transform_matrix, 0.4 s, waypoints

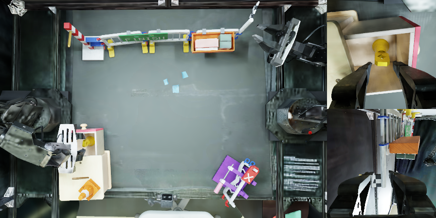R 270 -293 152, 37 93 0, -93 37 0, 25. L -101 296 88, 0 0 -100, 100 -1 0, 32. Camera 8 -8 853, 2 3 -100, 0 -100 -3
right matrix: -0.001 -0.927 0.375 0.270 0.000 0.375 0.927 -0.293 -1.000 0.001 0.000 0.152; gripper: 0.025
left matrix: 0.009 1.000 -0.003 -0.101 1.000 -0.009 -0.001 0.296 -0.001 -0.003 -1.000 0.088; gripper: 0.032

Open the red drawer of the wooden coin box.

right matrix: -0.002 -0.927 0.375 0.271 0.000 0.375 0.927 -0.293 -1.000 0.002 -0.001 0.152; gripper: 0.026
left matrix: 0.009 1.000 0.023 -0.096 1.000 -0.010 0.026 0.301 0.027 0.023 -0.999 0.068
